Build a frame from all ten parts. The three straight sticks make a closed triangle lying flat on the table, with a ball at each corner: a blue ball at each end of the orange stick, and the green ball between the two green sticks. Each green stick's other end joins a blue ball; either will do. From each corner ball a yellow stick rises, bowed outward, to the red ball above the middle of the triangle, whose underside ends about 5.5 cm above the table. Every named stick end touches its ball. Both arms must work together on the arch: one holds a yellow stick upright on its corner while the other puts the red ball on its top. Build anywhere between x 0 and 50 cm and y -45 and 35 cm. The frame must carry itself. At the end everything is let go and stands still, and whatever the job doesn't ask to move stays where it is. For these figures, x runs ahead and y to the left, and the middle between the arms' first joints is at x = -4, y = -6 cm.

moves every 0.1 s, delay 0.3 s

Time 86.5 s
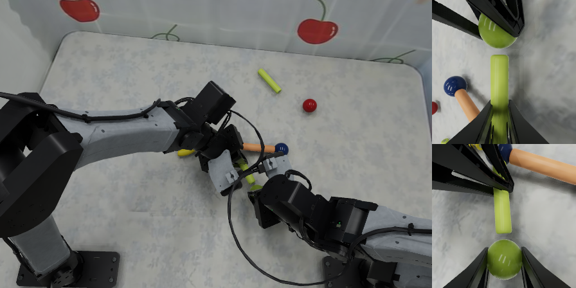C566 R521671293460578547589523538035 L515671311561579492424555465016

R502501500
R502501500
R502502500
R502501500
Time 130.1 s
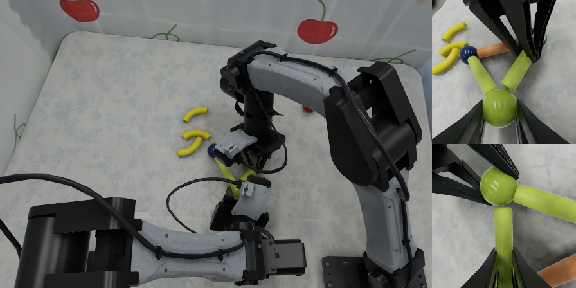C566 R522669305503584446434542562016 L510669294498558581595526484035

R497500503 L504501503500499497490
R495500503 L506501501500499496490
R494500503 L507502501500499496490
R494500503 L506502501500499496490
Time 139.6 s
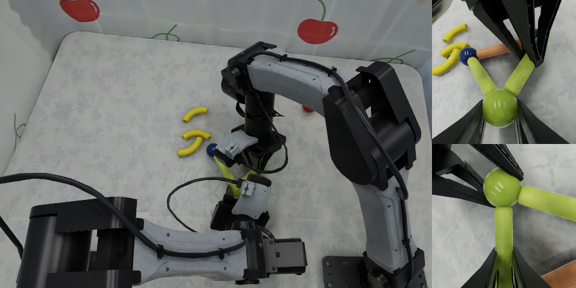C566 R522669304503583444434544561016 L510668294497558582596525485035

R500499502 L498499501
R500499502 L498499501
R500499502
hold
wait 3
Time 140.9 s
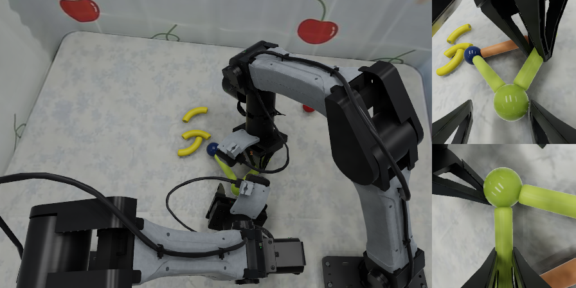C566 R524669306505584446434543562016 L508668294495557582594529485062

R495498497 L506499500500500497500
R495498497 L505499500500500497500
R496498498 L506492495500500497500
R497499498 L507486491500500496500
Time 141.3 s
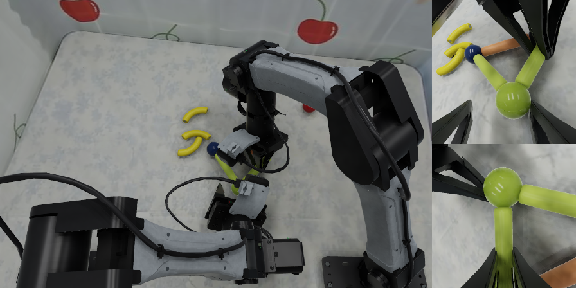C566 R524669306505584446434543562016 L508669294495557582595529485062

R497499499 L508475486500500495500
R498499499 L509465483500500494500
R499501499 L500456474500499495500
R499504500 L490452467499499497500
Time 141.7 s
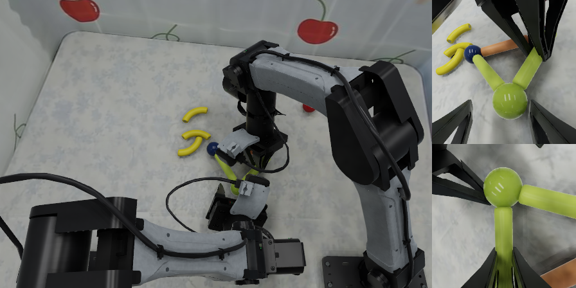C566 R523669306504584446434543562016 L509668294496557582595528486062

R500508500 L471460458499498501500
R500511500 L456469454499498504500
R500514500 L454481462499497506500
R501516499 L457490473500496507500
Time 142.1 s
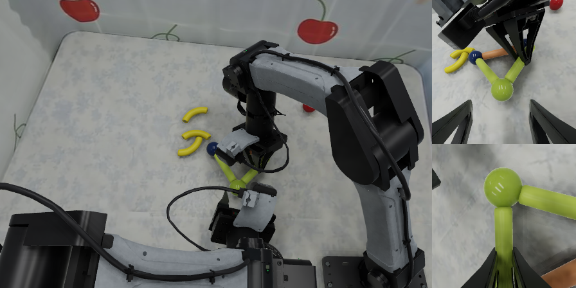C566 R523669305503584445434543562016 L510654284502557582596521484062

R502515498 L468496487500495507500
R502514498 L477499496499495506500
R502512499 L485499499499496504500
R502511498 L489500499499497503500
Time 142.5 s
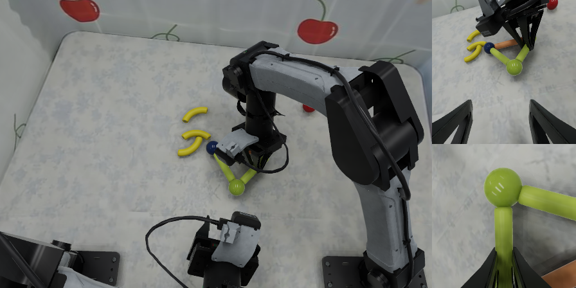C566 R522670306502584446434542563016 L502649273502556583596523482062

R502511498 L490500499499498503500
R502511498 L491500498499498504500
R503510498 L492500499499499503500
R502509498 L495500499
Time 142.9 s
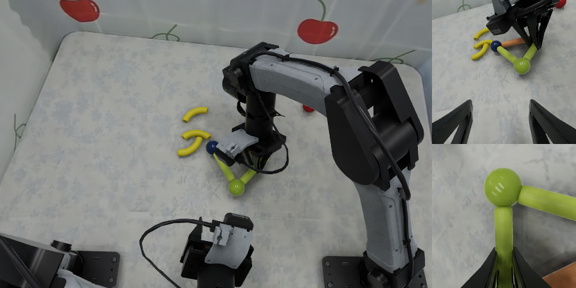C566 R522670306502585447434541563016 L500649273499556583596524485062

R502507498 L497500499
R502504499
hold
hold
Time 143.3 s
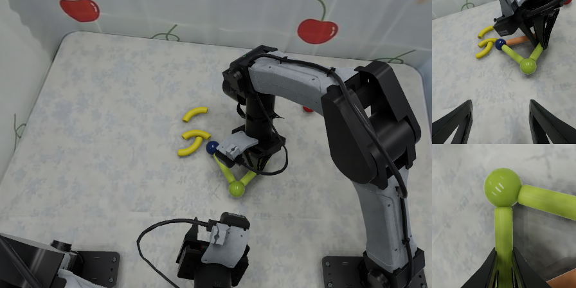C566 R523673305502584446434542562016 L497649273496556583596526487062

hold
hold
hold
R501499500500499499527 L501500500500500500470
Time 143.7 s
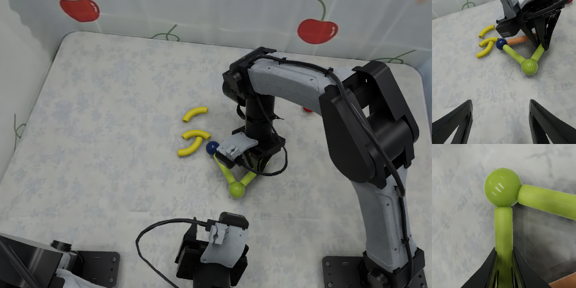C566 R523673305503584446434542562016 L497649273496557582596526487062

R501499500500499499527 L501500500500500500470
R501499500500499499522 L501500500500500500484
hold
hold
hold
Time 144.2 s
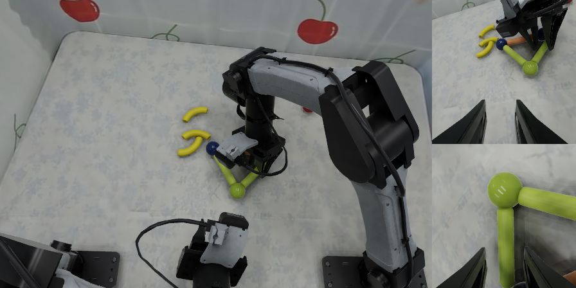C566 R523673305503584446434543562042 L497649273496557582596526487033

hold
hold
hold
hold
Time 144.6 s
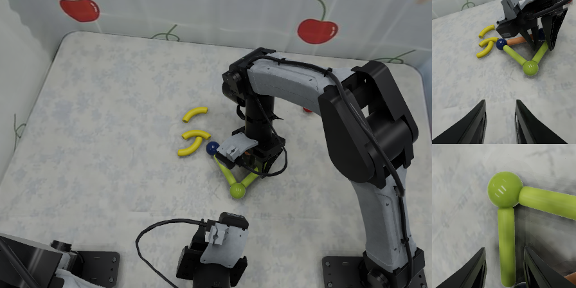C566 R523673305504584446434543562042 L497649273496557582596526487033

R499495503
R499491506
R502481506501500502500
R506473503502500502500
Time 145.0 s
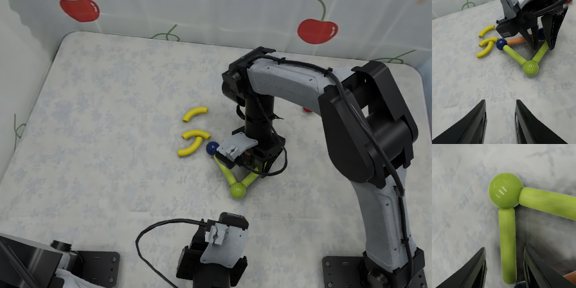C566 R523673306504584445434543562042 L497649273496557582596526487033

R518462492502500502500
R527449486504501503500
R529440492511512500500 L504499505494500500500
R526439501516522496500 L507498510488500500500
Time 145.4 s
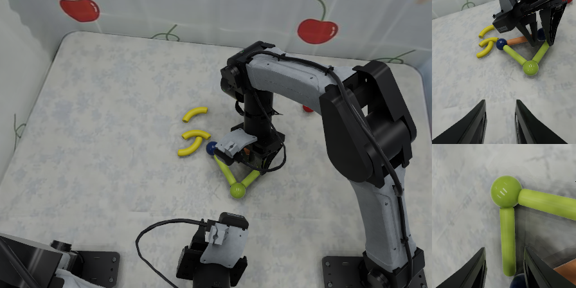C566 R523669306505584445434544561042 L497649273496557582596526487033

R520445511520533492500 L513501520478504501500
R519451515520540490500 L519502528471509501500
R519456516520545491500 L529510533470518498500
R520457516521548493500 L539517533471526495500
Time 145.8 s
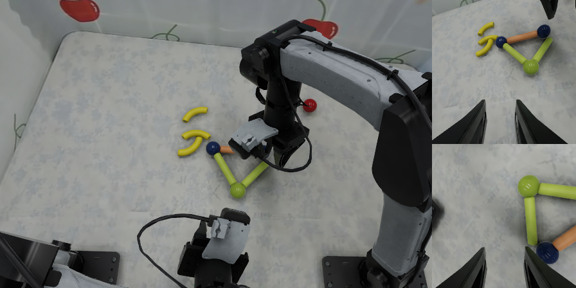C566 R530650305498591458445534576042 L497649276494563577595527486033

R519461517522550497500 L546525533478533491500
R518467517522552500500 L549529534484537488500
R517477520522552503500 L547526533492537485500
R515485523522553506500 L547519533498536482500
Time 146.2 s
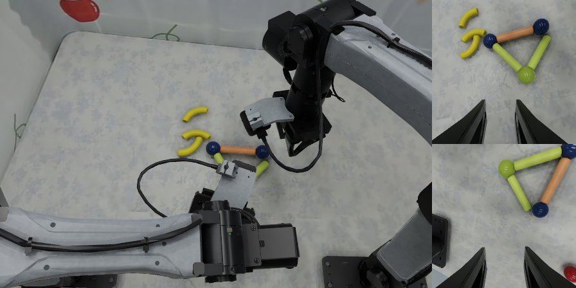C566 R536637308492597478484521597042 L503652289502583556593518470033

R513492527523552509500 L542509527503531483500
R512495529524552512500 L537502522505526484500
R511499532525552515500 L531496513505518487500
R510501535526552518500 L524495507504512490500
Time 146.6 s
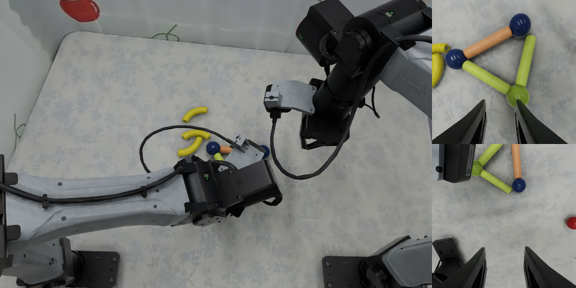C566 R543633309488599499531505595042 L508663300521587544582508444033

R509503536525549519500 L517496504503507492500
R507502537524547520500 L512498503502505494500
R504499536522538518500 L510499503502503495500
R502496534519530516500 L508499503502502495500
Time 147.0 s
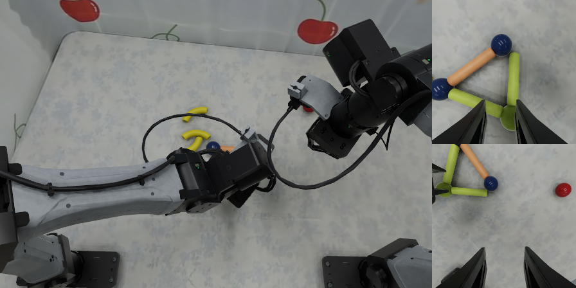C566 R548638310485597520571497570042 L514662303533585542575504434033

R499490531517520512500 L507499503502501496500
R497486527515513509500 L506499503501501497500
R496485523514508507500 L505498503
R497486520512505506500 L503499502
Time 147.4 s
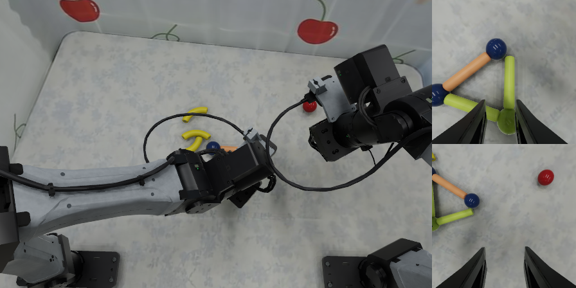C566 R551642314484593532589499545042 L515662303536583542573503432033

R497486518512504505500
R497487517511503505500
R497488515510502504500
R498490513508502503500
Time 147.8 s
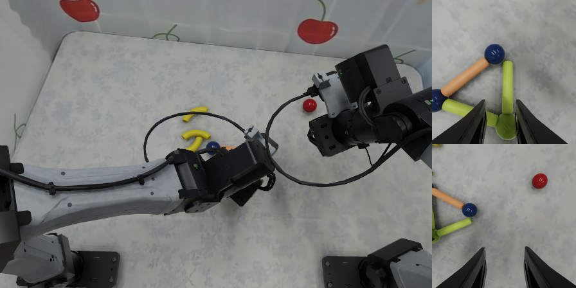C566 R550641316484592536591500541042 L516662304538582542573501432033

R498494510506501502500
R498497507504500502500
R499498504
R499499502
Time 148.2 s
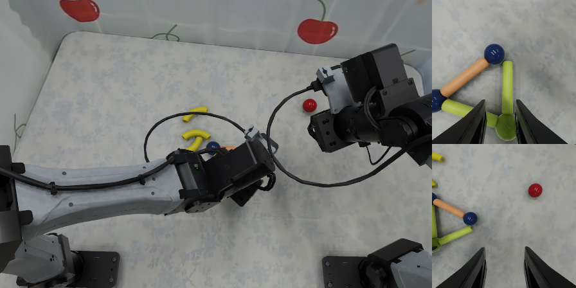C566 R550639319482589543592500539042 L516662304538582542573501432033

hold
hold
hold
hold
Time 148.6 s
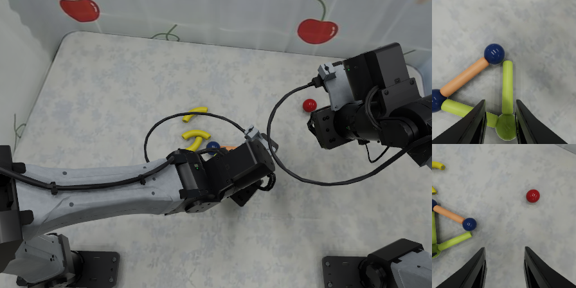C566 R550638320482587545593500538042 L516662304538582542573501432033

L506507501497501502505
L511514503494501505505
L515523504492502507500
L513527504492502508500
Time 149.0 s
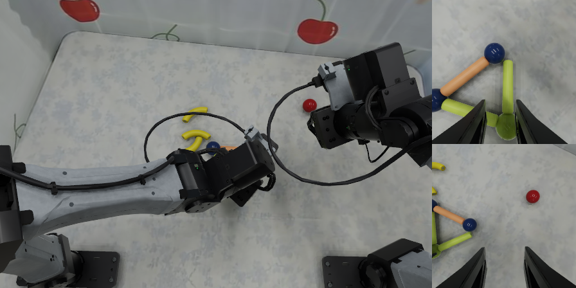C566 R550638320482587545593500538042 L516662303538583542573502431034

L507527501494502506500
L502525500496502503500
L500520500
L502515502
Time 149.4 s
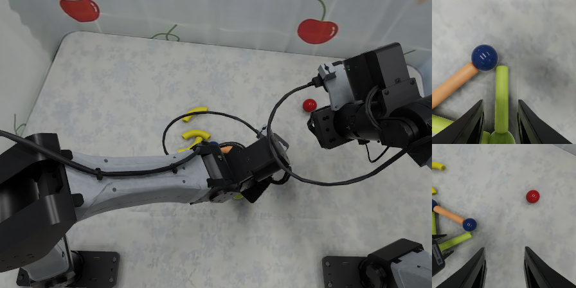C566 R550638320482587545592500538042 L521671305532588535572502431037

L501511501
L499508500
L497506499
L496505499
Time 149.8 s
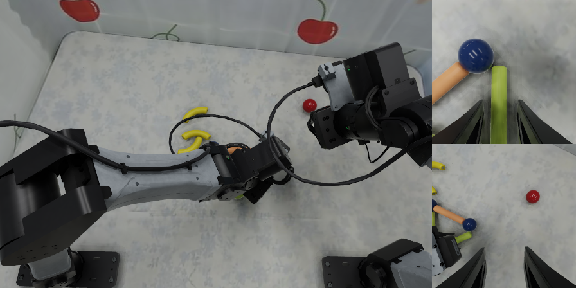C566 R550638320481587545592500538042 L522675306531589533571501430037

L496506499
L497504499
hold
hold
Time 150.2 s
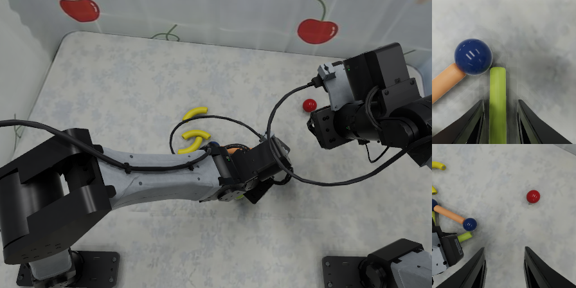C566 R550638320481587545592500538042 L522676305531589533571501430037

hold
R500500499499500499511 L499501500500500501463
R500500500500500499511 L499500500500500501463
R500499500500500500506 L499500500500500501484
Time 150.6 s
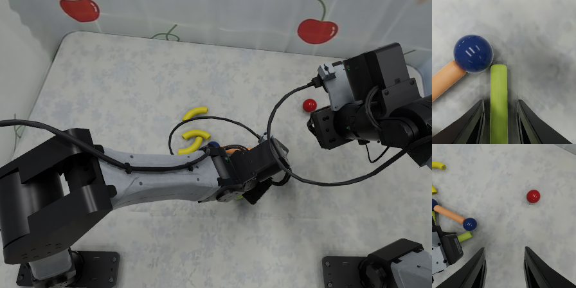C566 R550638320481587545592500538042 L522676305532589533571501430037

L499500500500500501485
L499500500500500501485
hold
hold
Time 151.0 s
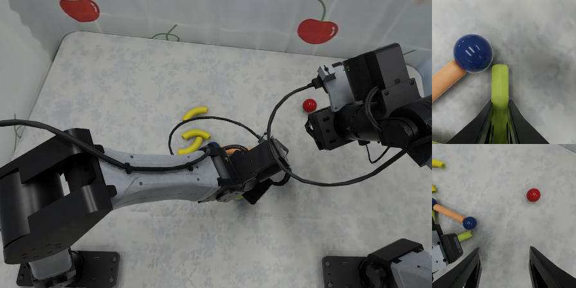C566 R550639319482588544592500538052 L522677305531589533571501429016

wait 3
L500497501
L500494501
L500489501
L501483501
L502477501
L503470502503500498490
R500498500498494497500 L502470502507501499490
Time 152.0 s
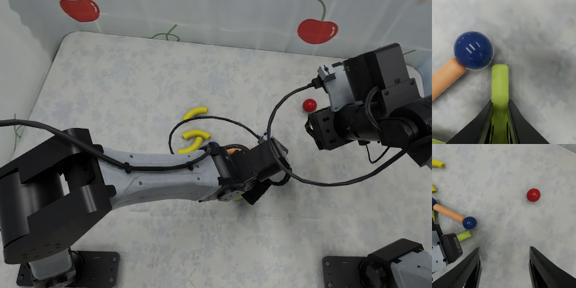C566 R550639319482588544592500538052 L521676305529590532571502429016

R501497500495488495500 L502470502511502500490
R502494499490475492500 L501473502515503502490
R504495496485466491500 L500477501517504504490
R502496491483457493500 L499479502519504505490
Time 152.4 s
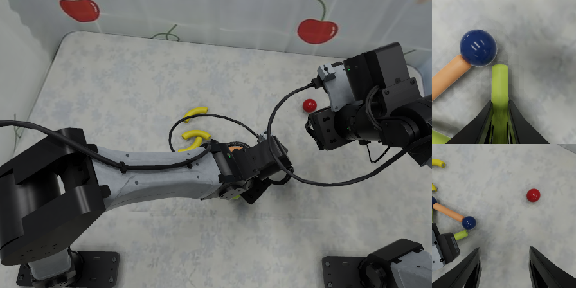C566 R550637320481588543591499542052 L519674305525591533570506429016

R499498485482451496500 L497480503520504505490
R491504482482448501500 L494482504521504505490
R484508482482447506500 L493483503521504506490
R472520484484447511500 L494482504522504505490
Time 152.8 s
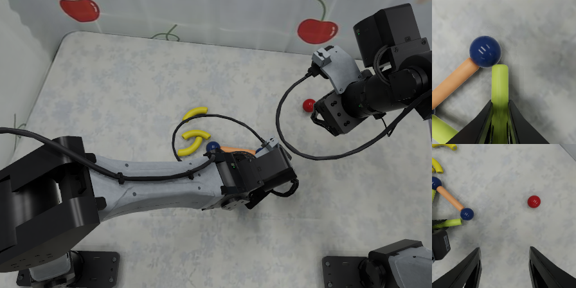C566 R551633323477594526572498569052 L518672304520588544565521427016

R463528487485448515500 L497480505522504504490
R452542486487450519500 L496481505521503503490
R443550485488452522500 L497481505521503503490
R441553480489457523500 L498485505519502501490
